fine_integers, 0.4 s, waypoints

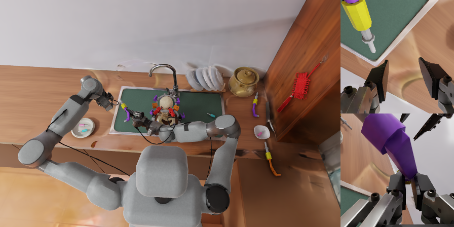R 510 274 201, 52 85 1, 48 -31 82, 12. L 537 384 241, 42 8 -90, -61 76 -22, 38. Camera -163 -35 1227, 55 3 -84, 6 -100 0
51046,27379,20095,-11879,-18230,-22046,1193,53680,38361,24053,-9581,25307,-1063,3802

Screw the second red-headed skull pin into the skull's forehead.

45376,22059,30954,-12129,-17489,-22780,29,53719,38368,24205,-9583,25295,-1092,3900
